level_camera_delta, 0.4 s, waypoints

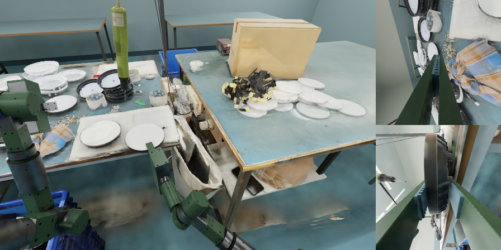R -139 498 460, -44 0 90, 0 100 0, 28. L -492 366 525, -27 57 78, 19 82 -54, 0. Base. Head 0 40. Camera 522, 0 64 77, 100 0 0

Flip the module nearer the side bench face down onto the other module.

R501491500500500500472 L500500500 B500500500
